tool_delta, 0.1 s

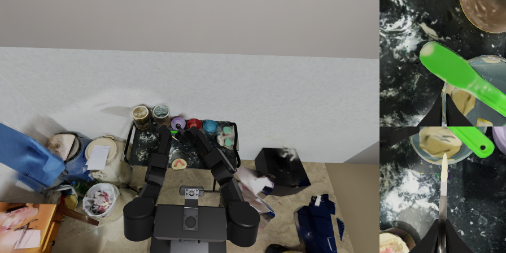R -46 1249 680, -43 90 10, 65 23 72, 8. L -173 1273 729, -7 96 28, 78 -13 62, 4. Camera 1331, 1 84 54, 100 -1 0

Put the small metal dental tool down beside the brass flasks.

R500504505499499500492 L500500500500500500496
